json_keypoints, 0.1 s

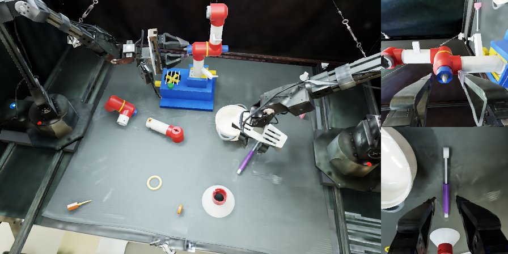R -18 -177 48, 0 -2 -100, -45 -89 1, 32. L 215 64 204, 18 -98 0, -2 -1 -100, 41. Camera -426 -59 777, 53 9 -84, 15 -99 -2
{"right": {"points": [-18.0, -175.3, 167.6, -6.0, -154.1, 47.2, -29.4, -200.5, 47.9]}, "left": {"points": [193.6, 182.0, 203.9, 214.3, 63.7, 173.8, 215.4, 64.1, 234.7]}}

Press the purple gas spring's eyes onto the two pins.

{"right": {"points": [-18.2, -176.4, 153.7, -6.0, -154.7, 33.3, -29.8, -202.2, 34.1]}, "left": {"points": [193.6, 182.0, 203.9, 214.3, 63.7, 173.5, 215.4, 64.1, 235.0]}}
